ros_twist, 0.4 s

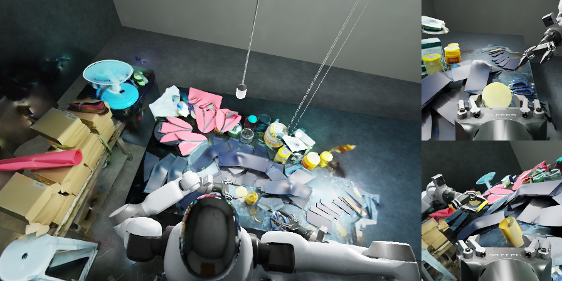R 223 -324 154, 57 77 -28, 61 -63 -48, 83. L 322 -140 170, 7 -91 -41, -100 -9 3, 65. Camera -81 1 1346, 52 4 -86, 9 -100 1

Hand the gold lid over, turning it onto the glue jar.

right_twist: {linear: {x: -0.036, y: -0.056, z: -0.029}, angular: {x: -0.65, y: -0.20, z: 0.08}}
right_gripper: {position: 0.083}
left_twist: {linear: {x: -0.008, y: -0.002, z: -0.042}, angular: {x: 0.33, y: 0.00, z: 0.15}}
left_gripper: {position: 0.051}
